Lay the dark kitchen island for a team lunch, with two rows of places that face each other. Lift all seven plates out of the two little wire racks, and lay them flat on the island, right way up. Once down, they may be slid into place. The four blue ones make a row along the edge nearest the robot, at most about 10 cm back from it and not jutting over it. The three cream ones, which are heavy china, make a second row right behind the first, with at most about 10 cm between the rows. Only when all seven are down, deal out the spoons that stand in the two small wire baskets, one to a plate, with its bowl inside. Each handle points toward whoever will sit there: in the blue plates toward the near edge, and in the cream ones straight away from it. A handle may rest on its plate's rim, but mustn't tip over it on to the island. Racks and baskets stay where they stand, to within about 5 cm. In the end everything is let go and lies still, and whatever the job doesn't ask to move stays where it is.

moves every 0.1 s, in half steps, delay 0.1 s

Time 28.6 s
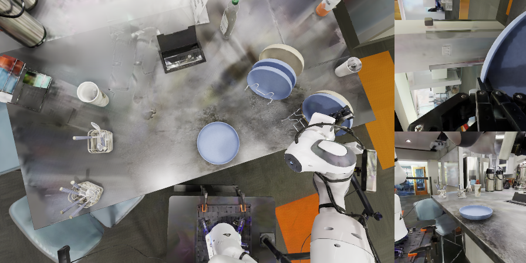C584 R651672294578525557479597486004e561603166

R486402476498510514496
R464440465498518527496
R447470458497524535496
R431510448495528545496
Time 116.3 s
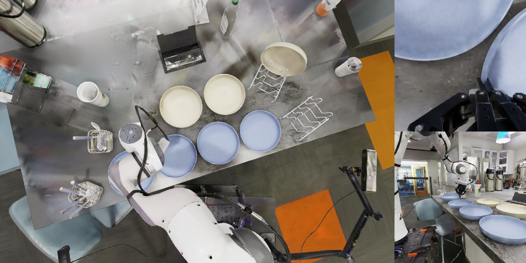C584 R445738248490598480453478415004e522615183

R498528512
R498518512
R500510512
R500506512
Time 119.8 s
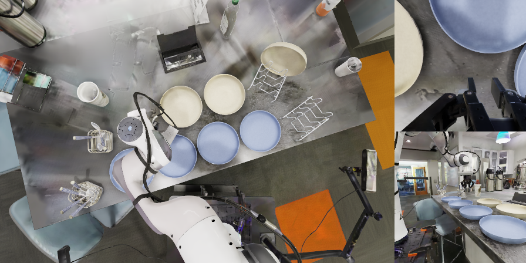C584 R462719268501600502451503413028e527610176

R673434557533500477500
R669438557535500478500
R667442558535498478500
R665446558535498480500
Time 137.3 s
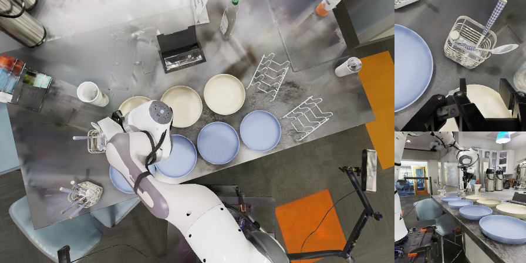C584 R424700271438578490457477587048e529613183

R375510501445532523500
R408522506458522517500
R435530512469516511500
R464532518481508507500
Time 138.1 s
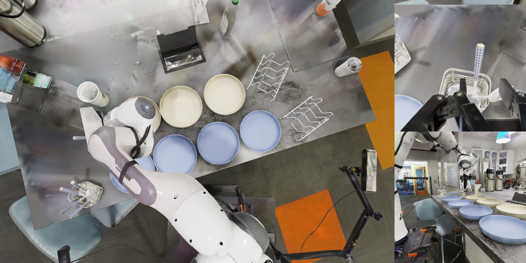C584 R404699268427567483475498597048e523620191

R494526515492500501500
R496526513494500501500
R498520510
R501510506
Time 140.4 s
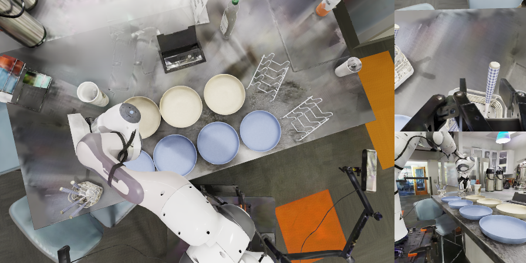C584 R392705261428566478473502596048e517626193

R453536523505506503500
R461526524505506503500
R467518523505504503500
R473512522505504503500
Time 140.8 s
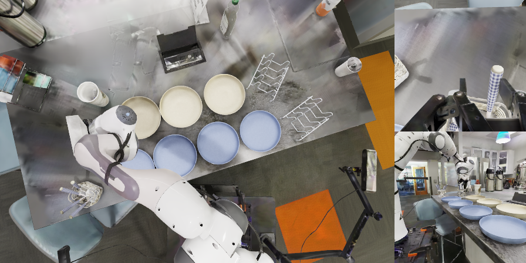C584 R388709261428566478473502596048e515629195

R475510522504504501500
R477510520504504501500
R479510519504504501500
R478512517504504501500
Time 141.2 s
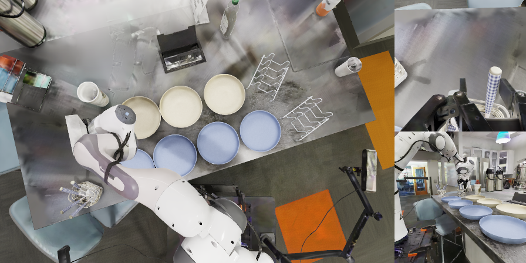C584 R387709262428565479473502596048e514630196

R482512517504504501500
R488510514504504501460
R493504509502502502460
R499500504500500500460
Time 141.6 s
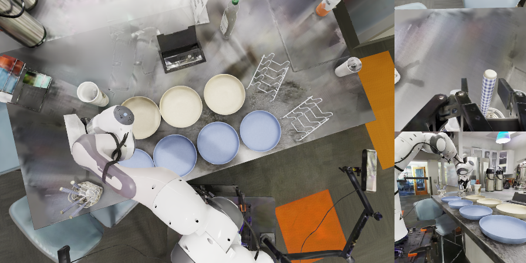C584 R384711263427565481475500597039e513632196

R502496502500500500466
R502496500500500500476
R504498497500500500485
R503498495500500500486
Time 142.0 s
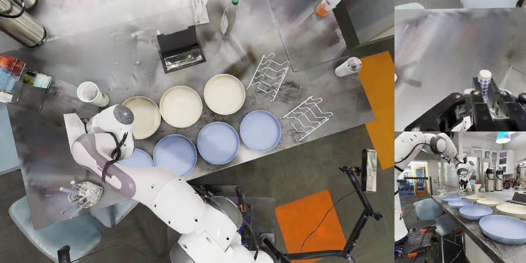C584 R384711264427565481475499597014e512633197

R503498495500500500486
R503498495
R503498495
R503498495
R503498495
R503498495
R503498495
R503498495
R503498495
R503498495
R503498495
R502498498
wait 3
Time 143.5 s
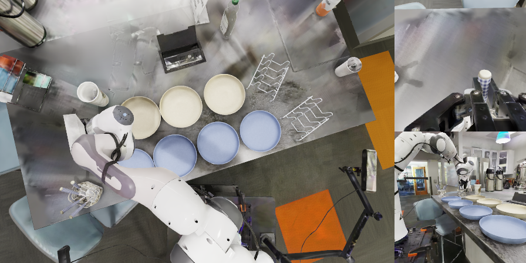C584 R384711264427566481475499597014e512632196

hold
R498492502
R496484503
R490464502
R484448502
R478434501
R474426502
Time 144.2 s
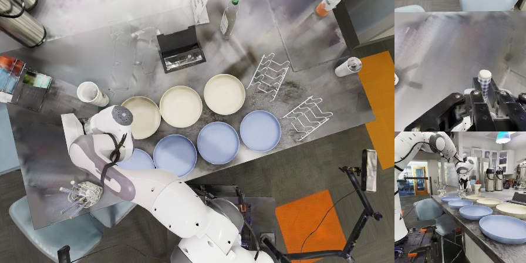C584 R384707264426565483476498597014e513631195

R472422500
R472422502497496496490
R469404507497496494490
R463388510497498494490
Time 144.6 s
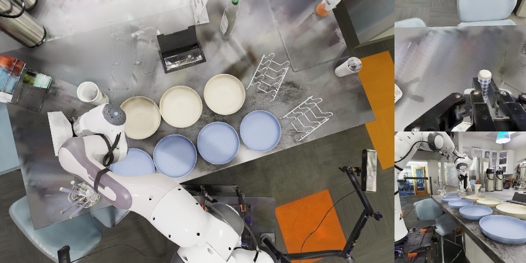C584 R380694264425564483477498597014e512628193

R481384523486516490490
R501390534478534485490
R545416554469552480490
R577438567464564479490
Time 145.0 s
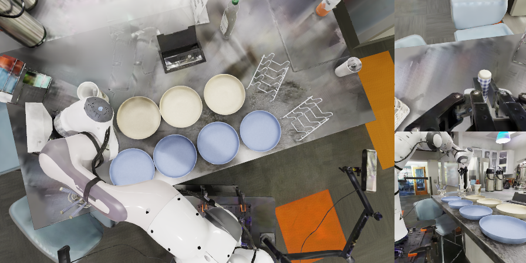C584 R377676267424564487488505599014e511627190

R611464576464568479490
R633486577466570479490
R651506574471570480490
R659518573475568484490
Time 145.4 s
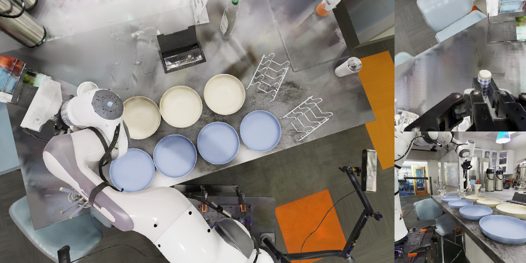C584 R392668279427568501523523595014e515620186

R668532569479564485490
R672540565483560484490
R675550562485556484490
R673556559489552483490
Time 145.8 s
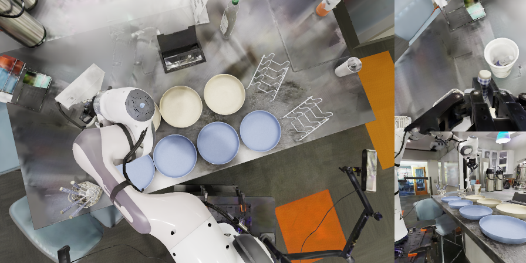C584 R417671292434573517554530579014e522614180

R670564555491548483490
R668568553493544483490
R666574552496540484490
R664578552496538484490
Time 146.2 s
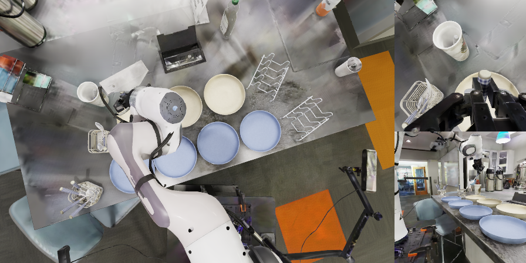C584 R444679303445578530574529561014e528610177

R661586550495534483490
R659590549497532482490
R653596547497530482490
R647602546499526482490
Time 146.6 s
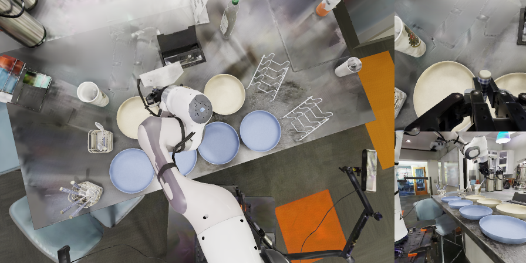C584 R470691311456582538586525545014e531609178

R618608545500522484490e481526537
R592614547500520484490e471536547
R536626549500510488490
R487636550501502492490
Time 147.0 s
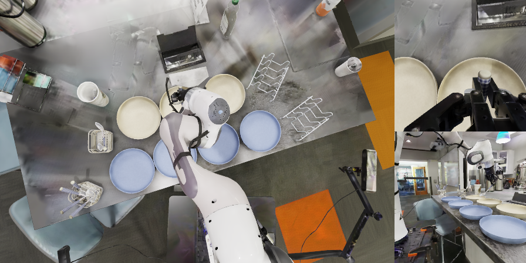C584 R492706316468585542593520531014e531611181

R459642553501498496490
R449640560504496497490
R449620562504494497490e448590581
R453602562504492499490e454586572
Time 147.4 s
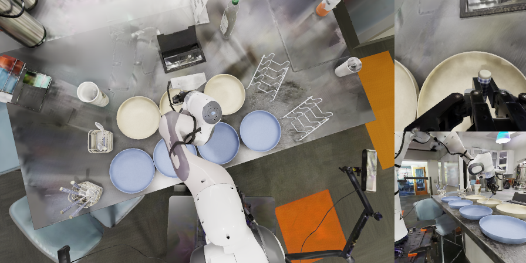C584 R492725319471586542594518528015e527618189

R461582550502492500490
R466570542502492498490
R471554535504492497490
R472542529504492497490
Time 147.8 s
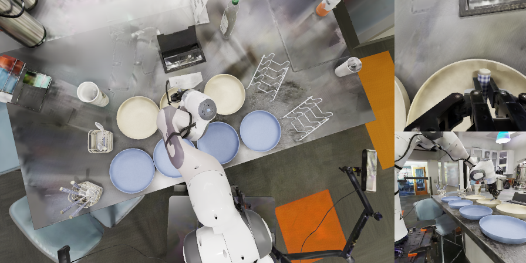C584 R489734323470586542594519528014e523625195

R473532524504492497490
R475526522504492497490
R475524520504492497490
R475524520502494498490
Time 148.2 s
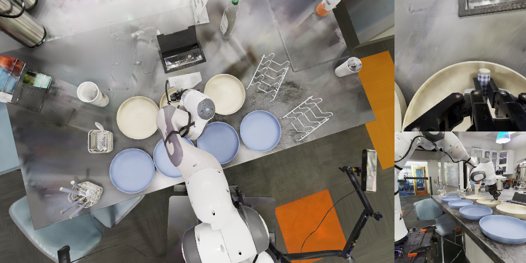C584 R489736324471586542594518528014e522627197

R475524520502494498490
R478522517502494498490
R484516517
R490508512
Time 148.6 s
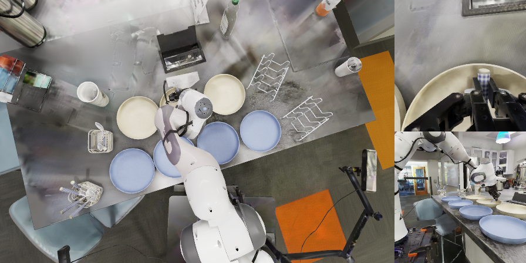C584 R487738325471586542594517531014e521629198

R495498509
R501494504
R502492500
R504494497
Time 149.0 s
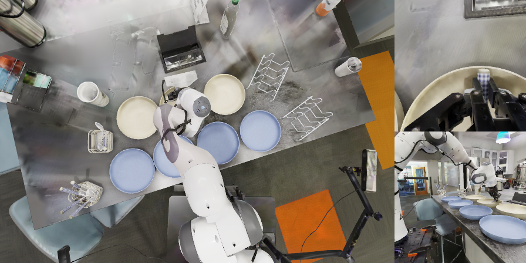C584 R485740327471586542593516532014e520631199

R504494497
R504494497
R504494497
R504494497
R504494497
R502494498
R501494496
R501494496
R501496496
R499498494
R499500494
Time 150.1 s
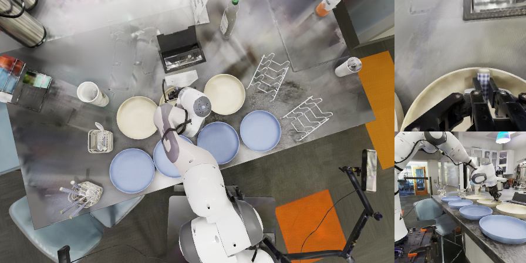C584 R486739327471585543594516531014e520631199

R499500494
R499502494
R499500494498500500516
R499500492498500500516
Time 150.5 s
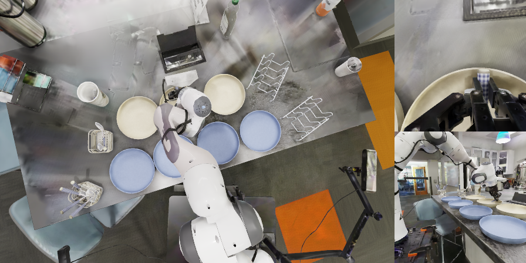C584 R486739327471585543594516531014e520631199

R500494490498500500516
R502486488498500500507
R509462480
R514440474
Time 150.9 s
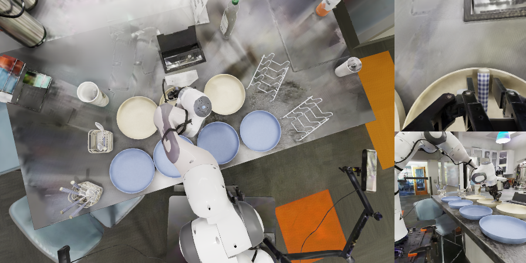C584 R486737327470585543593517531030e521629198

R505420455497492507500
R495408438496486511500
R456410412496476517540
R425414390498468525540
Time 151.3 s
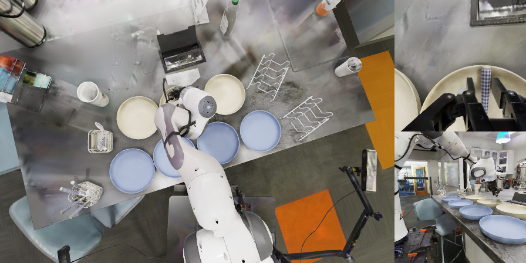C584 R485726323465584541592521534031e524623193

R396428378502464528537
R381440372505462530527
R378454375506462529518
R376462379508462529508
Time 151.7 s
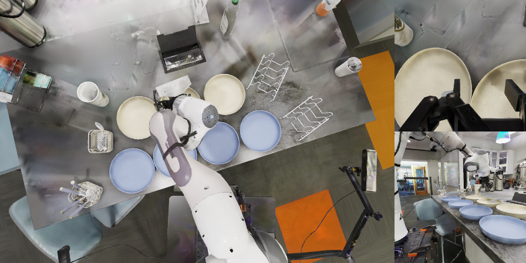C584 R468714307446577534580534550066e528614184

R376470387510464529500
R375474394512466528500
R372480402513468530500
R371484408515468532500
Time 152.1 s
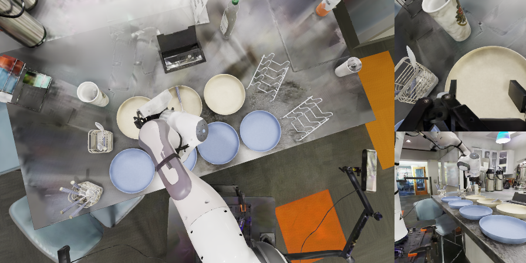C584 R446708289428564526562542566070e529610179

R381494425515472530500
R394504443514476528500
R427516471509484519500
R453526495506490513500
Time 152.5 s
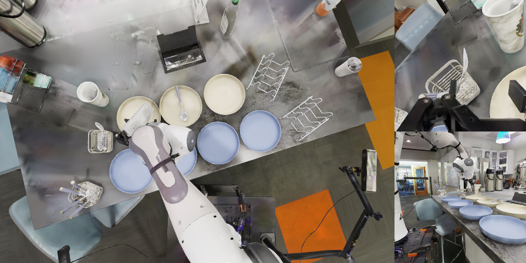C584 R426704276415550518543545578070e527610178

R476528512501496506500
R487522522
R492518526
R494516525
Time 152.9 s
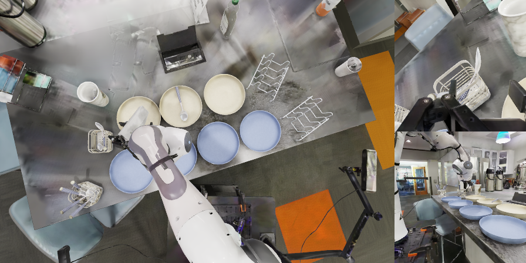C584 R422705273413546515538545580070e526611179

R495518523
R495520521
R497520519
R496516515
